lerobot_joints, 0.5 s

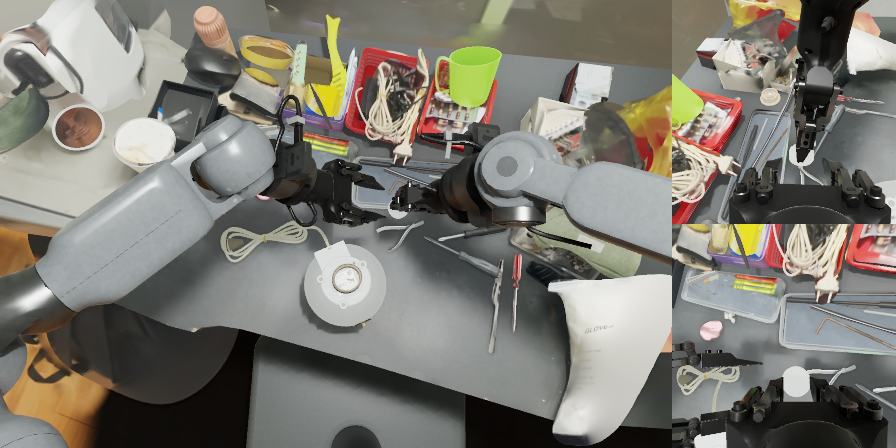R joints 37 53 -92 98 160 -23 35, 475 -35 128, 11 35 -93, 8 -94 -34, 31. L joints 2 -45 44 -93 -33 28 46, 471 3 159, 6 -70 -71, -100 -8 0, 47. Camera 230 60 1003, 23 1 -97, 5 -100 0
{"right_j1.pos": 36.9, "right_j2.pos": 52.9, "right_j3.pos": -92.4, "right_j4.pos": 98.2, "right_j5.pos": 160.1, "right_j6.pos": -22.6, "right_j7.pos": 35.2, "right_grip.pos": 34, "left_j1.pos": 2.5, "left_j2.pos": -45.3, "left_j3.pos": 44.2, "left_j4.pos": -92.6, "left_j5.pos": -33.1, "left_j6.pos": 28.4, "left_j7.pos": 45.8, "left_grip.pos": 53}

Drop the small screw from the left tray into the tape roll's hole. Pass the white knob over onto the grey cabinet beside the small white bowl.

{"right_j1.pos": 36.9, "right_j2.pos": 52.9, "right_j3.pos": -92.4, "right_j4.pos": 98.2, "right_j5.pos": 160.1, "right_j6.pos": -22.6, "right_j7.pos": 35.2, "right_grip.pos": 21, "left_j1.pos": 4.7, "left_j2.pos": -50.5, "left_j3.pos": 45.8, "left_j4.pos": -88.5, "left_j5.pos": -31.7, "left_j6.pos": 27.3, "left_j7.pos": 42.6, "left_grip.pos": 50}
